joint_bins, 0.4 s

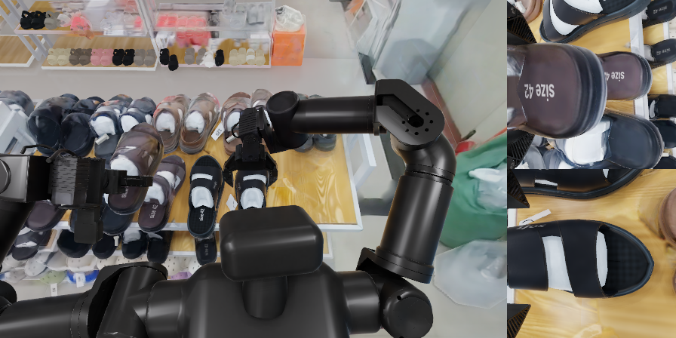R joints 55 -160 -63 -102 153 20 -70, 345 11 85, -17 0 -99, -2 -100 0, 103. L joints 18 82 50 -127 -6 -66 -87, 338 332 172, 50 -6 -86, 13 99 0, 89. Camera -40 19 845, 51 -2 -86, -4 -100 0

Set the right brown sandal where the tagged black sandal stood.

123 129 124 134 121 133 119 255 128 128 128 128 128 128 128 135
